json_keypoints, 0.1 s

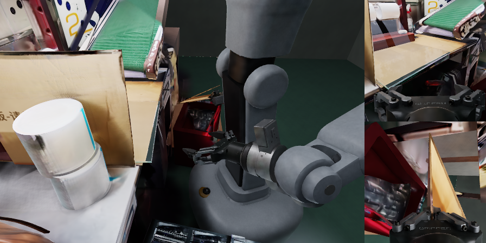R -58 -449 -194, 12 -87 -47, 6 -47 88, 4. L 269 201 71, 40 -85 -34, -91 -42 0, 102. Camera 442 635 470, -24 -78 -58, -96 29 0
{"right": {"points": [-72.8, -344.3, -137.6, -59.0, -443.6, -204.6, -57.5, -454.8, -183.4]}, "left": {"points": [221.3, 302.9, 112.5, 213.9, 175.0, 71.4, 324.2, 226.4, 71.6]}}

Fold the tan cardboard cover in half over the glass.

{"right": {"points": [-75.0, -344.5, -166.3, -61.0, -444.7, -231.6, -59.8, -454.0, -213.9]}, "left": {"points": [221.5, 303.0, 112.5, 214.0, 175.1, 71.5, 324.4, 226.5, 71.7]}}
